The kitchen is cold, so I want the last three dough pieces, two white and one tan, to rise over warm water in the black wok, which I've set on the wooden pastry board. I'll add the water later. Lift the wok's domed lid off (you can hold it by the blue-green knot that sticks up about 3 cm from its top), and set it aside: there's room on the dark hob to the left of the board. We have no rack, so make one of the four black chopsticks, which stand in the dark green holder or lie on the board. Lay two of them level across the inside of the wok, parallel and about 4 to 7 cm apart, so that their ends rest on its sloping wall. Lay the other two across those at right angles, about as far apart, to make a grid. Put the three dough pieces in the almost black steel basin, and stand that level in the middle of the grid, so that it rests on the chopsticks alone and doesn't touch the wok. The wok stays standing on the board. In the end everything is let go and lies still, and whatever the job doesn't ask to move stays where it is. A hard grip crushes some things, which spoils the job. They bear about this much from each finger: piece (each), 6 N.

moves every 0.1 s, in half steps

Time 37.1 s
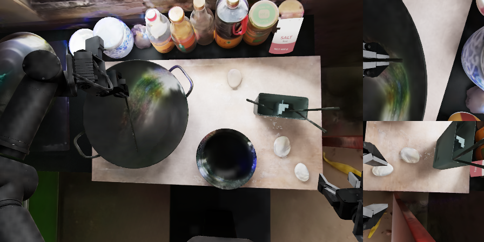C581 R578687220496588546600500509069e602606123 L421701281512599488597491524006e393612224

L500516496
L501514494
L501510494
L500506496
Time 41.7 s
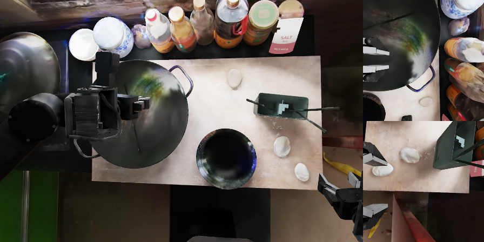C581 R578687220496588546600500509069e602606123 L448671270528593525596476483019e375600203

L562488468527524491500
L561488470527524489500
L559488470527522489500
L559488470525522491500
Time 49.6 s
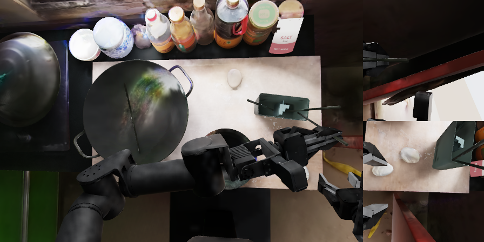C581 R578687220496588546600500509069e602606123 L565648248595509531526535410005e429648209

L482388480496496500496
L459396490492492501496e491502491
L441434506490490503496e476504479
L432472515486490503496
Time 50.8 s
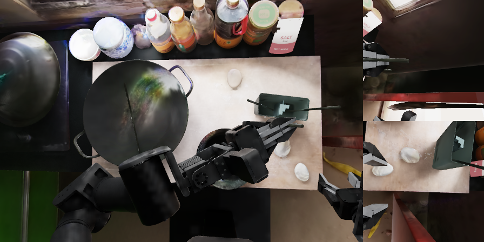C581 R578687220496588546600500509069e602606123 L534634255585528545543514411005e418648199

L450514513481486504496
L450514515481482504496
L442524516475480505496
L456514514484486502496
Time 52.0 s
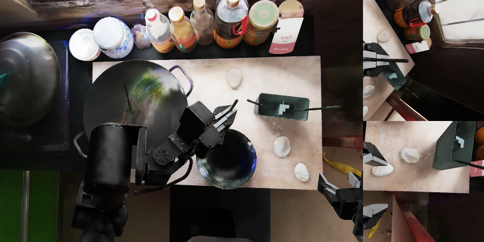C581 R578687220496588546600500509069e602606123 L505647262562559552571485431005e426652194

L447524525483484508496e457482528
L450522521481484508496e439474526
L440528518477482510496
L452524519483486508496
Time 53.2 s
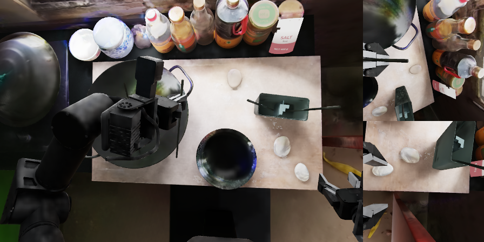C581 R578687220496588546600500509069e602606123 L474661271536586536592474470005e397633205

L450520515483486508496
L452520517485486507496
L444526516477482508496e464452516
L452520515483486506496e462448518
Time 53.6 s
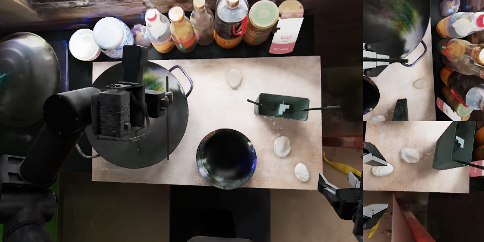C581 R578687220496588546600500509069e602606123 L464666274528592527596475484005e392627207

L448516517485486509496
L442522516477482510496
L454518515483486508496e484464518
L454518517483486506496e482458520
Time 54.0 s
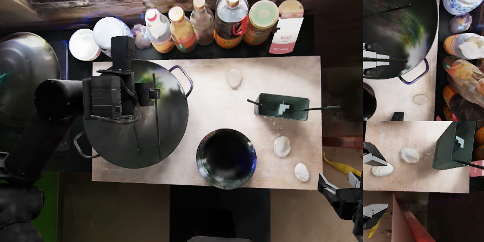C581 R578687220496588546600500509069e602606123 L455670276522596516598479497005e389621210

L440522518477482508496
L450516517485484509496
L454516515485486507496
L446524515477482506496e497468528
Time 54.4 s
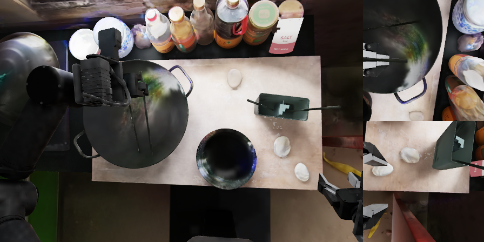C581 R578687220496588546600500509069e602606123 L445675278516599504598484512005e388617214

L456518516483484506496e493462525
L462526516489490507496
L466546515487490505496
L467558509485488505496
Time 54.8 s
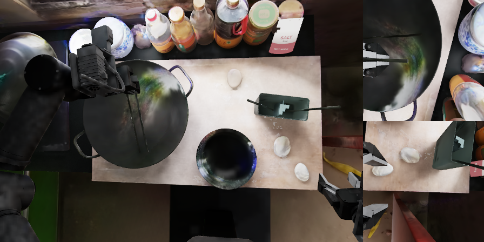C581 R578687220496588546600500509069e602606123 L436682281511599494597490522005e389614218

L483562504492494501496e514500520
L496562504e510500515
L498552502
L502542500
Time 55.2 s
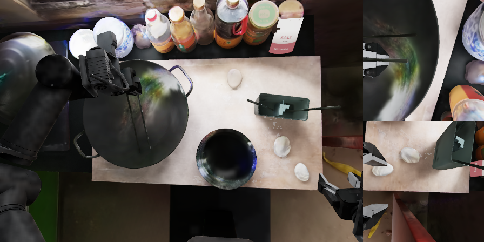C581 R578687220496588546600500509069e602606123 L434694282511599493597491524005e392615221

L502528498
L502526496
L502526496
L503524494
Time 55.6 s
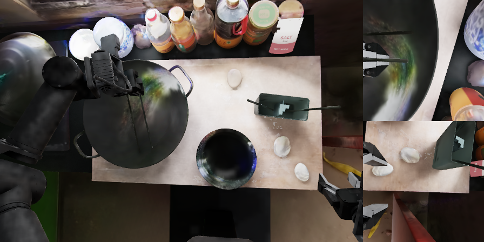C581 R578687220496588546600500509069e602606123 L434699282511599493597491524005e394617221

L502518496
L502516498
L502514498
L502514496
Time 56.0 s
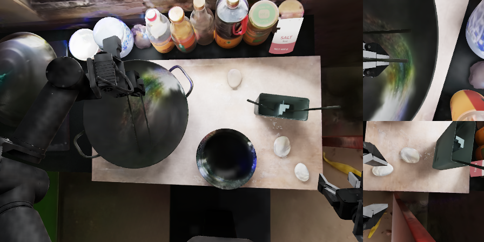C581 R578687220496588546600500509069e602606123 L434702282511599493597491524005e395618222

L502514496
L502512496
L502508496
L502504496
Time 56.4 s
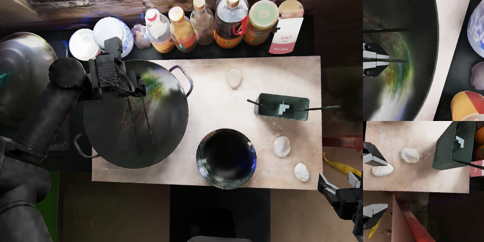C581 R578687220496588546600500509069e602606123 L434703282511599493597491524005e396619222

L502502498
hold
hold
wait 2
L500506498
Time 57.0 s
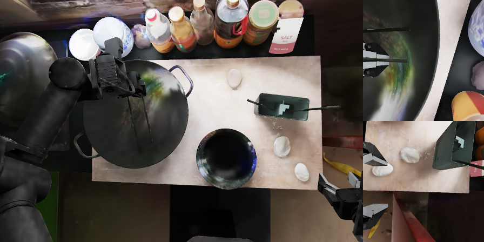C581 R578687220496588546600500509069e602606123 L435704282511599493597491524005e396619222

L500512498
L500512496
L500510496
L498512498
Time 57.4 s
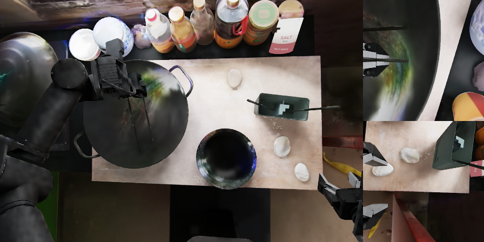C581 R578687220496588546600500509069e602606123 L435706282511599493597491524005e396619222

L498512498
L500510498
L500504498500500500516
L500502498500500500516
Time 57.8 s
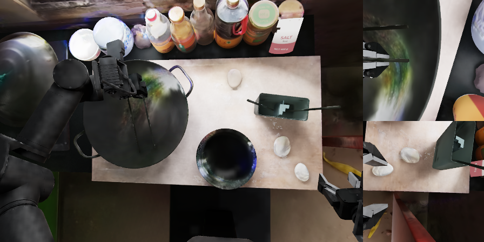C581 R578687220496588546600500509069e602606123 L435707281511599493597491524012e397620222

L500500498500500500512
hold
hold
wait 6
L502476498
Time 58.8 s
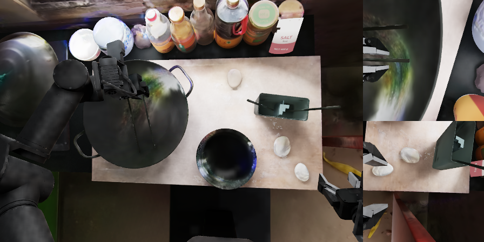C581 R578687220496588546600500509069e602606123 L435707281511599492597491524019e396619222

L505450494
L507418495
L509398495
L517392494508500499500
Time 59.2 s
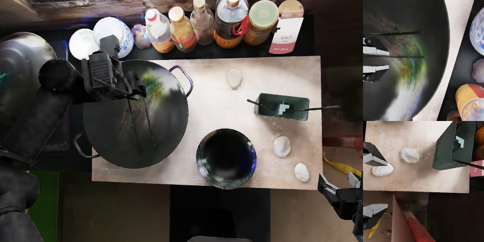C581 R578687220496588546600500509069e602606123 L437690279511599492596491525019e390615218

L525392491514500497500
L540420480525502495500
L551446475535504494500
L556470466535504492500e461476448
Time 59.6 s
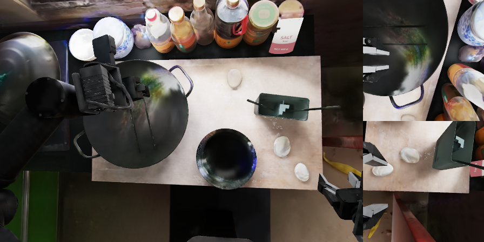C581 R578687220496588546600500509069e602606123 L446675276516598513596482522019e382609209

L554482465535504492500e469480451
L552488465533504491500
L556488464533504491500
L554486465533502491500
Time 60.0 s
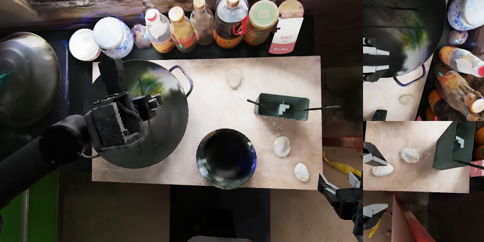C581 R578687220496588546600500509069e602606123 L457670272521590539595472514019e377607201

L558488462531504491500
L558492460531504491500
L560492460531504489500
L558492460531504489500
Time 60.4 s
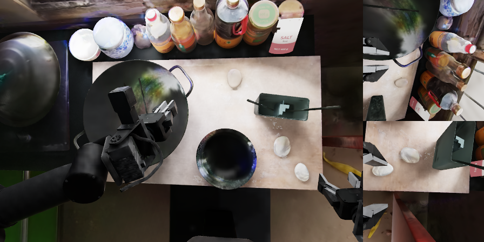C581 R578687220496588546600500509069e602606123 L467666267527574561593464503019e377611194

L560494460531504489500
L562494460529502489500
L562494460529502489500
L564498460529504489500
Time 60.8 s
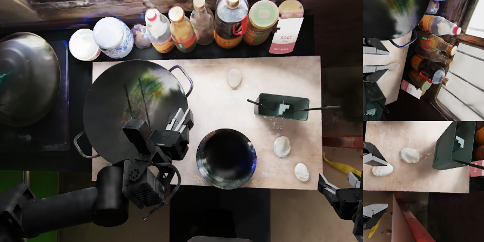C581 R578687220496588546600500509069e602606123 L479662261532553578590458491019e382622189

L566504463529504491500
L569512471527502493500e557576458
L573518475523502492500e565576456
L560520480517500492500
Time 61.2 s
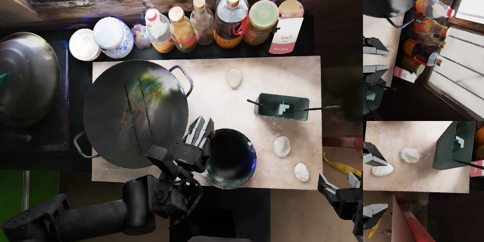C581 R578687220496588546600500509069e602606123 L493663257536534587588457481019e393636182

L560522486515500493500
L567524489519502496500
L573526489519502494500
L545520493508500497500
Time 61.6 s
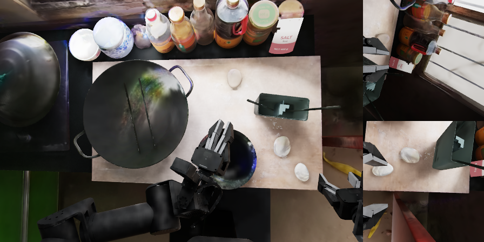C581 R578687220496588546600500509069e602606123 L505667255537521590586456475019e405645179

L544520499508500497500
L552518505514500497500
L556522504512502497500
L546516503510502497500e552522485
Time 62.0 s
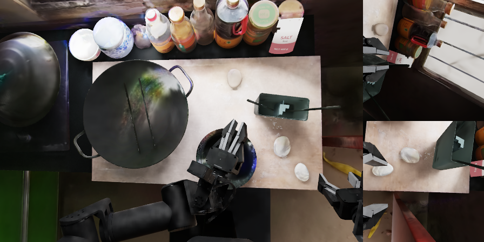C581 R578687220496588546600500509069e602606123 L514670255538512592585457470019e415650178

L530510503506500499500e536514486
L517508510
L512504517
L512502519
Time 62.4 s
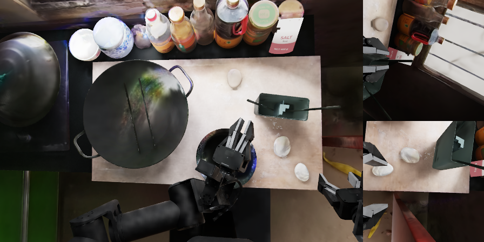C581 R578687220496588546600500509069e602606123 L518672257538511592585457470019e420652178

L510500517
L509500515
L509500515
L509500515502502500500
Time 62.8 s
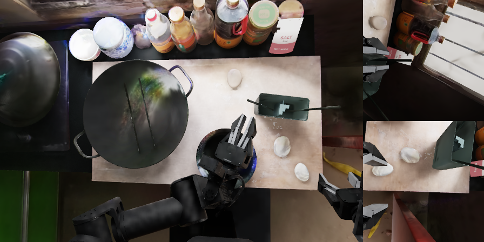C581 R578687220496588546600500509069e602606123 L519672259538511592585457470019e422653179

L509500513
L505502511
L503500508
L501498506
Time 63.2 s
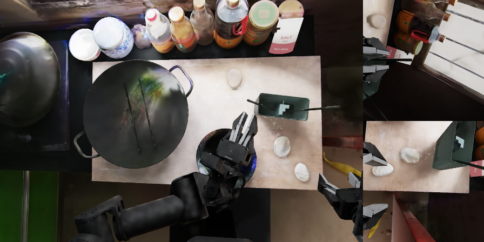C581 R578687220496588546600500509069e602606123 L520672261538511592585457469019e423653180

L502498504
L502498502
hold
L502498502
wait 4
L506502517
L511504531
L511502533
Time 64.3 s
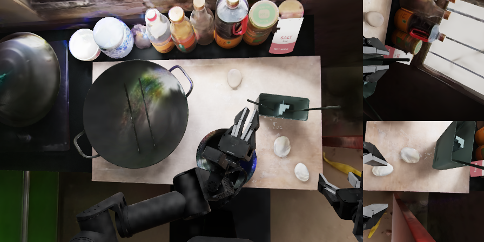C581 R578687220496588546600500509069e602606123 L522673265539510592585457469019e424653182

L509502527
L508502521
L504502517
L505502513
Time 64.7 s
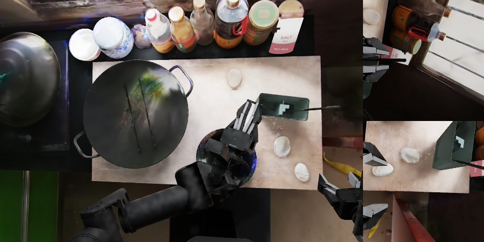C581 R578687220496588546600500509069e602606123 L523673269539510592585457469019e427654184

L505502513
L505502513
L503502512
L503502510
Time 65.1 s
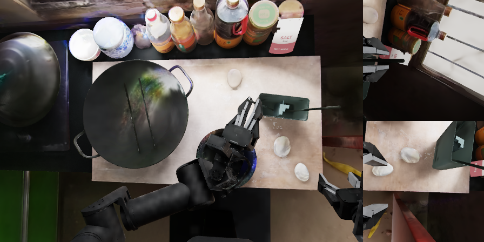C581 R578687220496588546600500509069e602606123 L524673271539510592585457469019e428654185

L501502506502500500481
L502500502500500500481
L500500500500500500491
hold
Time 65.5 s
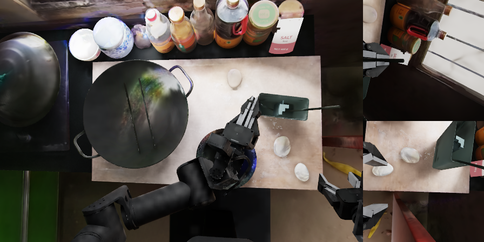C581 R578687220496588546600500509069e602606123 L524673272539510592585457469005e427654186

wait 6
L490476499
L480452500
L468418503
L457396504
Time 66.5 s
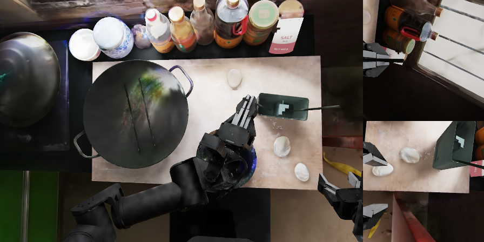C581 R578687220496588546600500509069e602606123 L519662272538511592585457469005e421652187

L453384505e446480500
L455384503e454482497
L444396500498502504496
L434402499495504510496
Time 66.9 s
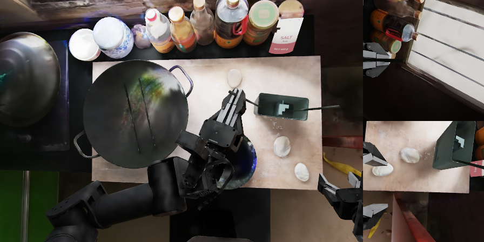C581 R578687220496588546600500509069e602606123 L509641272539514591586458469005e409646188

L427430503494510517496
L427462503494514523496
L443482504496510522496e437446510
L449490503494512523496e443444508
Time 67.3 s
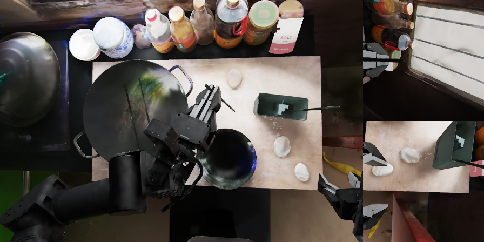C581 R578687220496588546600500509069e602606123 L497636272544526586588469464005e393634193

L444502496487516527496
L444508500489516533496
L456518499489516533496
L462520498489518531496
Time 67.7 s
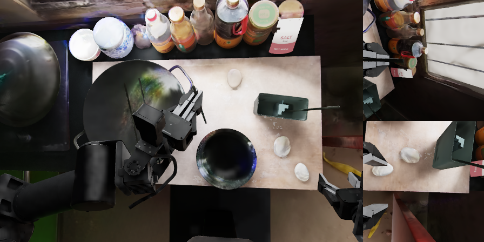C581 R578687220496588546600500509069e602606123 L487640270547546575588483456005e383621197

L466524498489518531496
L464526500489516533496
L466526498489516533496
L466524502489516531496
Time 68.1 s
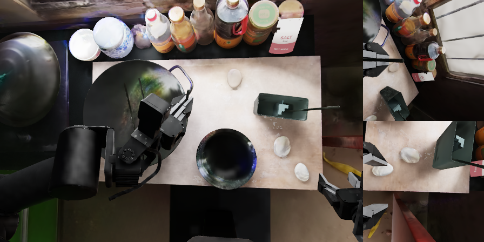C581 R578687220496588546600500509069e602606123 L480647268543565563584498445005e380613202

L468526501487518531496
L468526501487518531496
L470526501487518531496
L470526499487516531496
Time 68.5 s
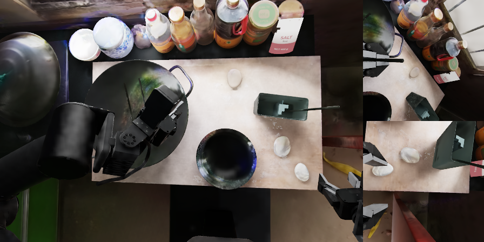C581 R578687220496588546600500509069e602606123 L473655267533580550575510434005e383611210

L472526499487516529496
L472528497487518531496
L472530497485518531496
L474530497485518531496
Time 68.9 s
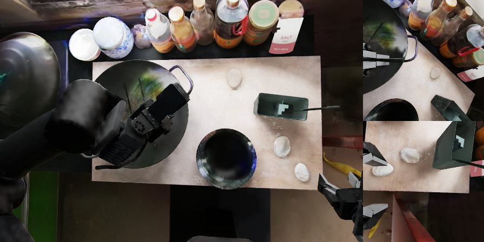C581 R578687220496588546600500509069e602606123 L466662265519591536563517424005e388609220

L470530499487518531496
L470530497485520531496
L470530495485518531496e527454553
L470530497485518531496e529448553
